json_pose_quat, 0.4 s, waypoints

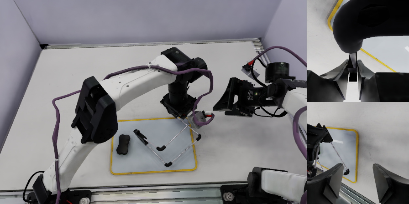R 254 -237 127, 47 54 -70, 6 -81 -59, 52. L 283 -74 84, -10 -12 -99, -64 77 -3, 13. Camera -125 -4 719, 58 0 -82, -3 -100 -2
{"right": {"position": [0.254, -0.237, 0.127], "rotation": [0.306, -0.920, 0.049, -0.240], "gripper": 0.052}, "left": {"position": [0.283, -0.074, 0.084], "rotation": [0.070, 0.340, -0.937, 0.039], "gripper": 0.013}}

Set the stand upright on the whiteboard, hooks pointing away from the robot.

{"left": {"position": [0.245, -0.103, 0.054], "rotation": [0.094, 0.076, -0.993, -0.001], "gripper": 0.000}}
